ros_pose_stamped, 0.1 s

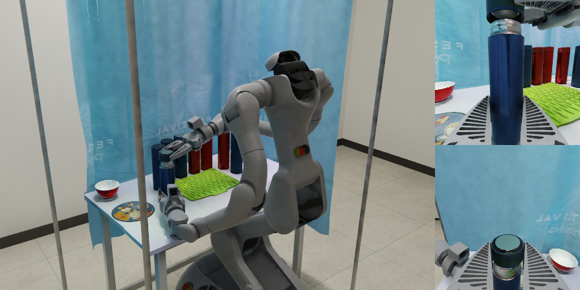R 421 236 237, -1 97 -24, 100 2 1, 65. L 415 244 70, 89 -45 -6, -45 -89 -1, 65. Camera -1006 1162 897, 72 -61 -34, -65 -76 0
right_pose: {position: {x: 0.4209, y: 0.2359, z: 0.2369}, orientation: {x: -0.551, y: -0.563, z: -0.434, w: 0.438}}
right_gripper: {position: 0.0649}
left_pose: {position: {x: 0.4145, y: 0.2440, z: 0.0701}, orientation: {x: 0.708, y: -0.173, z: 0.667, w: 0.157}}
left_gripper: {position: 0.0646}

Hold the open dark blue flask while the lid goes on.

right_pose: {position: {x: 0.4196, y: 0.2358, z: 0.2218}, orientation: {x: -0.552, y: -0.563, z: -0.432, w: 0.439}}
right_gripper: {position: 0.0241}
left_pose: {position: {x: 0.4145, y: 0.2440, z: 0.0702}, orientation: {x: 0.709, y: -0.173, z: 0.666, w: 0.157}}
left_gripper: {position: 0.0229}
